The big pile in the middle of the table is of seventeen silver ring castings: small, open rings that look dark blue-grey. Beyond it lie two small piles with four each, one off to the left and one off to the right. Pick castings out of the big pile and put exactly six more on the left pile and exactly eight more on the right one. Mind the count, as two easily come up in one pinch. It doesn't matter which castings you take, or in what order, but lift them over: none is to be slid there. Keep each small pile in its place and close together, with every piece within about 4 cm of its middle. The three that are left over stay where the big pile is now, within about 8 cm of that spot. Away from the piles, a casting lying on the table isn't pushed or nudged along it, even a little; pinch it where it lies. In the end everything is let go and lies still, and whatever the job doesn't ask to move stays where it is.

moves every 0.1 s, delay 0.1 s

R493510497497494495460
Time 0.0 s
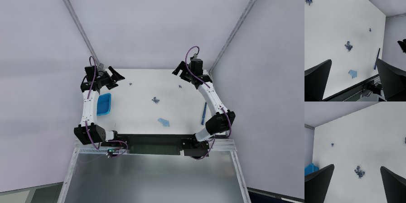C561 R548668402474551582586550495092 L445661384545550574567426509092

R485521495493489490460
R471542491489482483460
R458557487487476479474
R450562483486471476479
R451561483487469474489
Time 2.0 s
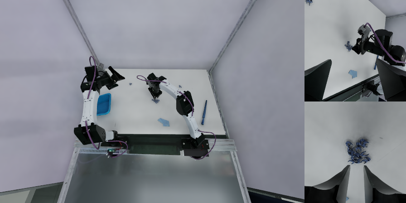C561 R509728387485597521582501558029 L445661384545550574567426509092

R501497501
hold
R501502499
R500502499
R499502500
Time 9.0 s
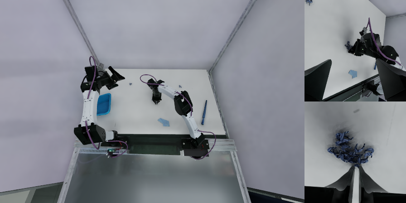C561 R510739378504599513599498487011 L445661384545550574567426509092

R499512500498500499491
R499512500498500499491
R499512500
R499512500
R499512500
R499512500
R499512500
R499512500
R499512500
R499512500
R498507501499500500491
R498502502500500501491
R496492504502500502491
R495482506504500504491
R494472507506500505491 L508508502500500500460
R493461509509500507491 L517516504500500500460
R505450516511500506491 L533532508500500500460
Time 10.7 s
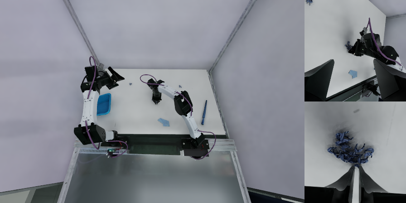C561 R510739378503599513599498487011 L446663384545551573567427510054

R518439523514500505491 L546540511502500500476
R541440535516500502491 L552542516503504505480
R562448544517501500491 L551540520505507510491
R579464551517502497491 L549538526505515518500
R583475553517501496491 L549547526503522525500
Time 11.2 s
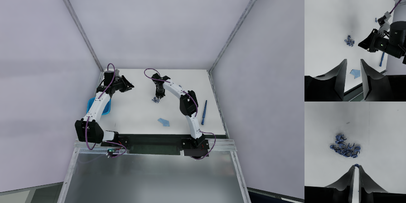C561 R523726388502597525599502486011 L467681386550557565573432505031

R579481554518499496491 L549553523500529532500
R574481554519497496491 L550547522502535535500
R571482555519496497491 L550543519502539537500
R572482557519496498491 L547547514500541539500
R565484554516496499491 L545552510498541540500
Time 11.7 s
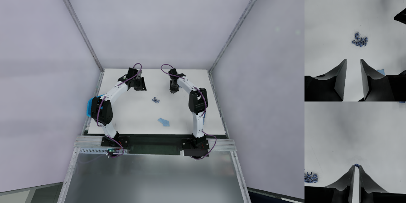C561 R554729404509593536599497484011 L491703394546578543588463471031

R558488549513496500491 L542556507496540540500
R538491537509495501491 L534552503495536538500
R521493531507495502491 L527546500495533536500
R505490523507495502491 L511532496496523527500
R498486519507496502491 L499519493496515519500
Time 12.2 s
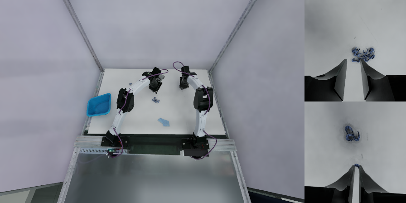C561 R572731413510591540599496485011 L513723399528593525575495434031

R496483517507497503491 L488508489496508513500
R496482516507498503491 L488497495498504508500
R496482516507499503491 L491495498499502505500
R496483515507499502491 L493498499499501504500
R497484514506499502491 L494501498499501503500
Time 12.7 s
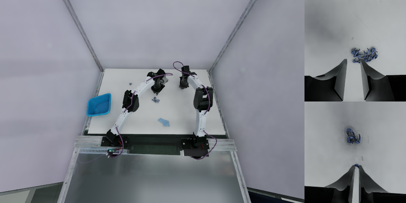C561 R572730415508590542599497486011 L512724396521595521571500430031

R498490509504499501491 L494504498499501503500
R499494504 L495503498
L496503498
L497503498
L498503498
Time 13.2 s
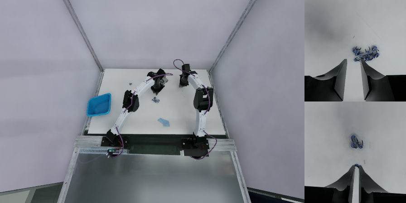C561 R571727417507589546599499487011 L511724396520596521570501429031

L498502498
L499502498
hold
hold
L501497501
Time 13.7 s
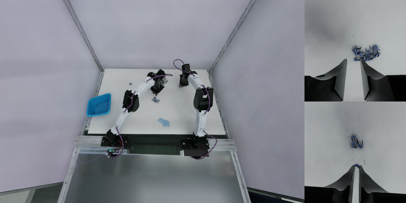C561 R571727417507589546599499487011 L510726395518596519570501429031

L501497502
L501497502
L502496502
L502496502
L502496502
L501496502
L501496502
L501496502
L502496502
L502496502
R503502507 L505499503
R505504514 L508501504
R507508522 L510506504501501499500
R509516526 L508517500
R512525521496501500491 L502530495495501504500
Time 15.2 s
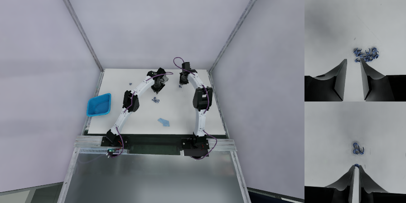C561 R571725424507587550599499488011 L512722398522595524570502429031

R512528516495500500491 L501536494493501505500
R509527508496500501491 L500537493493501505500
R506523505497500501491 L500534492493501505500
R503519502 L498527490494501504500
R502518502 L498523491495501504500
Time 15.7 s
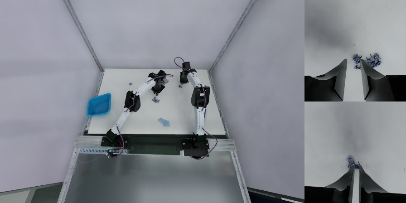C561 R574732428508588547599498487011 L512730398519596520570501429031

R502517502 L499522491495501504500
R502516503 L498523491495501504500
R502517502 L498524491495501504500
R502517501 L498524491495501504500
R502517500 L498524491494501504500
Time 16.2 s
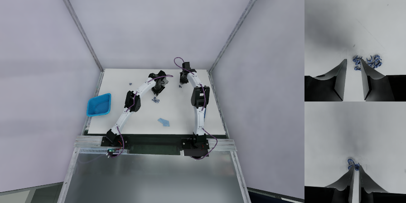C561 R574732429508588548599499487011 L512731398518596519570501429031

R502517500 L498526490494501504500
R502517500 L498526490494501504500
R502516499 L498523491495501504500
R502513498 L498520491495501504500
R502507498 L498521491495501504500
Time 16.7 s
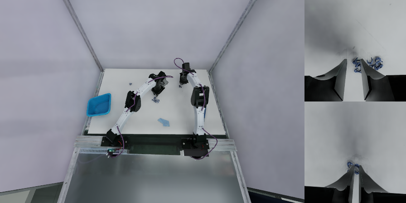C561 R574736429507588547599499487011 L512733397517597518570501429031

R500502499 L498521491495501504500
R500499500 L499519491495501503500
L499516492496501503500
L499515492496501503500
L499515492496501503500
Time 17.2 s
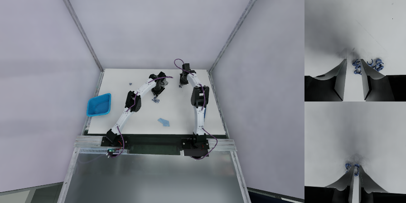C561 R575737429507588546599499487011 L512735397517597517570501429031

R500498499 L499515492496501503500
R500498499 L499514492496501503500
R500498499 L500509493497501502500
R500497500 L500509493497501502500
R500497500 L499509493497500502500
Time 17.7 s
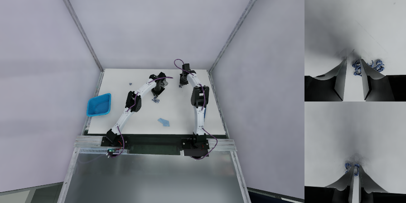C561 R575737429507589546599499487011 L512736397516597516570501429031

R500497501 L499509494497500502500
R499497501 L499509494497500502500
R500497501 L499509494497500502500
R499497501 L499509494
R500497501 L499509494
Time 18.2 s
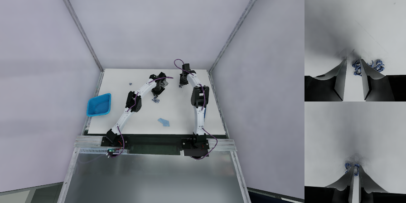C561 R575737429507589546599499487010 L512736397515597516570501429031

R500497501 L499509494
R500497501 L499509494
R500497501 L499509494
R500497501 L499509494
R500497500 L499509494
R500497500 L499509494
R500497501 L499509494
R500497501 L499509494
R500497500 L499509494
R500497500 L499509494
R500497501 L499509494497500501469
R500497500 L499509494497500501469
R500497500 L497509496498500502480
R500497500 L492509501
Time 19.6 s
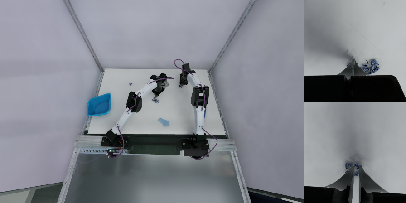C561 R575737429507589546599499487010 L513736395516598515569500428000

R500497500 L492509500
R500497500 L493509500
R500498500 L494509499
R500498500 L494509499
R500498500 L494509499
R500498501 L494509499
R499498501 L494509499
R500498500 L494509499
R500498501 L494509499
R500498501 L494509499
R500498501 L494509499
R500498501 L494509499
R500498501 L494509499
R500498501 L494509499
R500498501 L494509499
R500498501 L494509499
R500498501 L494509499
R500498501 L494509499
L494509499
L494509499
L494509499
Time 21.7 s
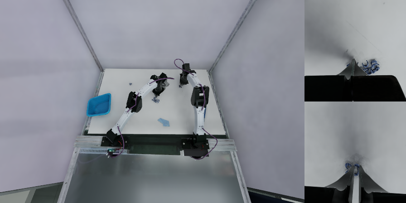C561 R575737429507588546599499487010 L513736395516598515569500428000

L494509499
R500500500500500500514 L494509499
R500500500500500500509 L494509499
R500500500500500500508 L494509499
L494509499
L494509499
L494509499
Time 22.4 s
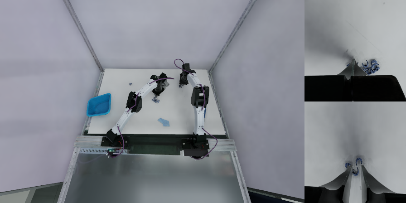C561 R575737429507588546599499487019 L513736395516598515569500428000

L494509499
R500495500 L495504500499499501500
R500490501502500500500 L495499501500499500500
R500480503504500500500 L496489503502499499500
R499473504506500500500 L497479504503499497500
R499468504507500500500 L497468505506494495535
R500467503507500500500 L497458505508489492535
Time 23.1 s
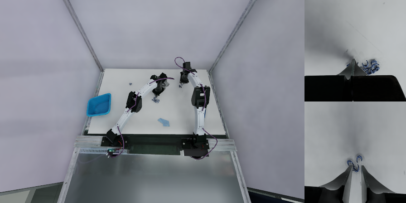C561 R575729430506586551599500487019 L513736395516597516569501428004

R492481478501500500511 L496456504507486493530
R484496453495500499511 L500455507507484492500
R483510446491500499509 L506455514509487491500
R482516457490500499500 L505457514509491492500
R487518480494501500500 L505457515510494492500
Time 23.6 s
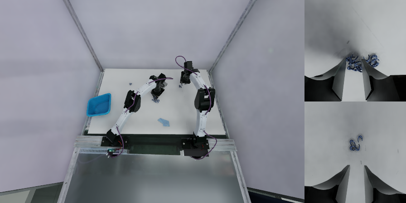C561 R571719418506586551599500489030 L511735392513598515577500436034

R495524487494502500500 L505457515510495492500
R500525488493502500500 L505457515510496492500
R501522490494502500500 L505457515510496492500
R500519492495502500500 L505458514510497493500
R500519492495502500500 L504464512508498494500
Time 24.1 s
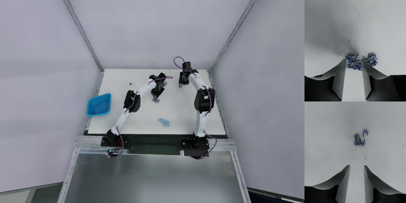C561 R570720417506587550599500489030 L511731394515597519579500439034

R500519492495502500500 L503475509506499496500
R500516494496501500500 L502488505503500498500
R500511498 L501499502
R500508500 L500504499
R500507501 L500504499
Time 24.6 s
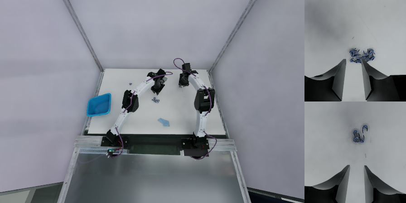C561 R570723415507588547599500487030 L512723396519595525580500440034

R500507501 L500505498
R500506501 L499506498
R500506501 L499506498
R500505501 L499506498
R500502501 L499506498
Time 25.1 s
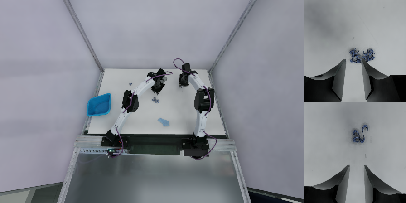C561 R570724415507589545599499487030 L512723397520595525580500440034

L499506498
R500498502 L499506498
R499498501 L499506498
R499498501 L500506498
R499498501 L500506499
R500498501 L500505499
R500498501 L500504499
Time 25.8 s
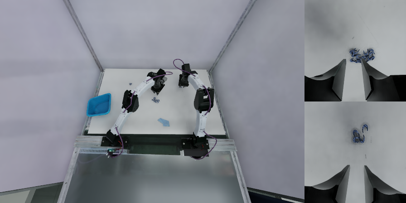C561 R570725415507589545599499487030 L512724396519595524580500440034

R500498501
hold
hold
L502499498501514500488
L503499497502528501488
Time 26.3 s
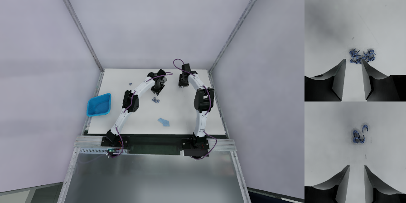C561 R570725415507589546599499487030 L512725396518595524579500439032

L505499494503543502491
L507499492502554502500
L507499491501552502500
L507499490500548501500
L507499491500533500500
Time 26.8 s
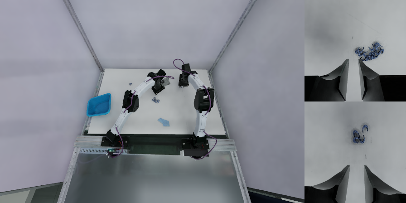C561 R570725415507589546599499487030 L511724396524596517541506409023

L507502491499522499500
L506503491498512499500
L506503491497508498500
L506503491497505498500
L506503490497504498500
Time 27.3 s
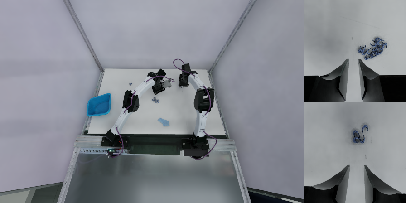C561 R570725415507589546599499487030 L511724396526595514526507404023

L505503491497503499500
L504501493498502499500
L504496498
L501496500
L499496502
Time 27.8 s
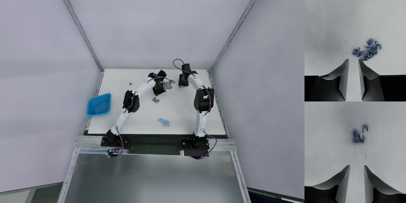C561 R570725415507589546599499487030 L513726393527596510522504403023

L499496502
L499497502
L499496502
L499497502
L499497502
L499497502
L499497502
L499497502
L499497502
L500497501
L500497501
L500497501
L500497501
L500497501
L502502501500500500500
L503508501
L503516500498501502500
L502523499497501503500
L500528498496500504500
L500533497495500505500
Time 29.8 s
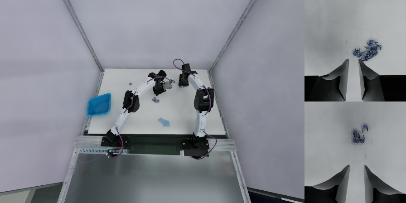C561 R570725415507589546599499487030 L513725393528595511522504403023

L499536496494500505500
L499538496494500505500
L499534496494500505500
L499531496495500504500
L499529497495500504500
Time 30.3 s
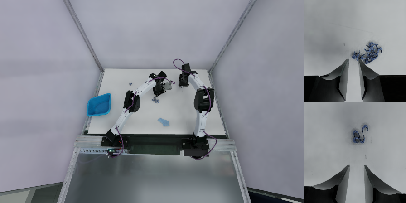C561 R570725415507589546599499487030 L513729393526596509522503403023

L498528496495500504500
L499528496495500504500
L498528496495500504500
L498528496495500504500
L498527496495500504500
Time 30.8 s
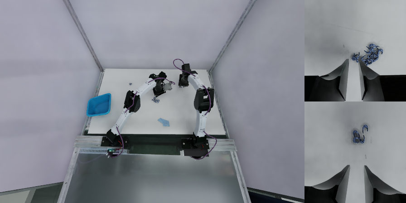C561 R570725415507589546599499487030 L513730393526596508522502403023

L498527496496500504500
L499526496496500504500
L499526496496500504500
L498526496495500504500
L498526496496500504500
L499524496496500504500
L498516496497500503500
L500506498
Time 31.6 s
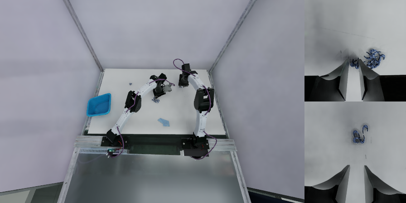C561 R570725415507589546599499487030 L512736392523597505522499403023

L500503498
L500503498
L500503498
L500503499
L500503499499500500477
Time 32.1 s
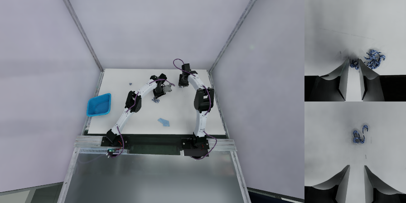C561 R570724415507589546599499487030 L512736392522597505522500403023

L500503499499500500477
L500503500500501500485
L499502501500501500488
L499503501500501500488
L499502500500500500488
L499503500
L499502500
L500502500
L499502500
L499502500
L499503500
L499502500
L499503500
L500497501501500499490
L501492502
L502483503503500497490
L503472505505500496490
L504462506507500494490
L504451507509500493490
L491443513510492491490
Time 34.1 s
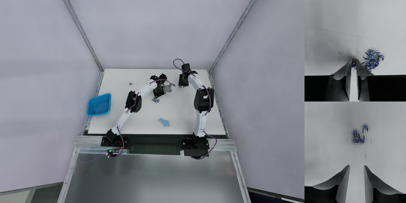C561 R570724415507589546599499487030 L513736392522597505523499403012

L478435518511485490490
R490498496500500500496 L457435527512475488490
R480496491 L441438539513467487490
R459495482 L430448546514461486490
R442495474 L428458548515458486490
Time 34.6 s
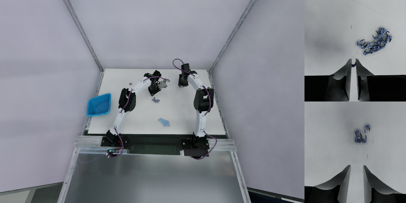C561 R566723415506588547599500488027 L497726397526596515546501411012

R432500465497490497500 L430466545515458487490
R432508460494479495500 L434469542515459487490
R437516458491466491500 L436468544516461488490
R442520458489457489500 L433467545516463488490
R441521457488448488500 L431470545515469490490
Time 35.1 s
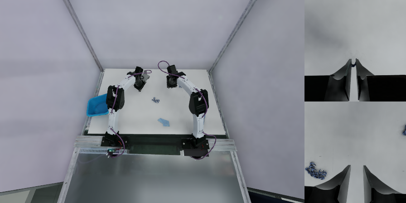C561 R537719406494588548599497517027 L470728410522592533583501444012

R437521458487442487500 L430473543514475492490
R434525462488439487500 L437476538512485494490
R434535461487438486500 L446480532510492496490
R445544459485441485500 L465483525508498496490
R454545460485445485500 L480484522508502497490
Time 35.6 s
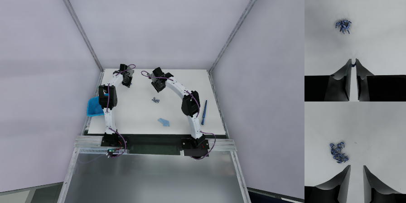C561 R509718396476591532563490577027 L444728422516589543594500466012

R472539468487460488500 L493483517508503498490
R486533475489473490500 L499479514508503498490
R499528480490485492500 L502476514508503498490
R503524486492492494500 L502476513508502498490
R505525489492496495500 L502476513508502498490
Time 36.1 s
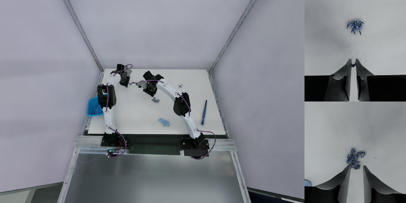C561 R500722390473595519533491594027 L442729423517589543594499465012

R505525490492498495500 L502477513508502498490
R504525490492498495500 L501478512507502499490
R504525491493499495500 L500480510506501499490
R504524492494499496500 L499484506504500500490
R504517493495499497500 L499489502
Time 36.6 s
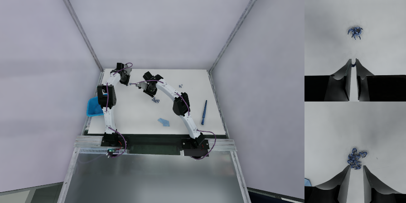C561 R501726389476596514531494595027 L443726426519586547593499463012

R502509495497499498500 L498492500
R502505496 L498492499
R502505497 L498493499
R501503498 L498493499
L498496499
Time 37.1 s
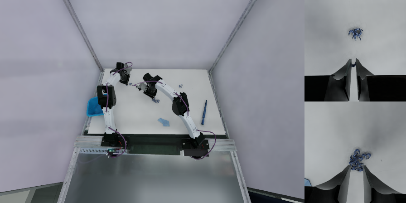C561 R501728388477597512530496595027 L443724426520585548593500463012

L499500499
L499504498
L499504498
L499504498
L499504498
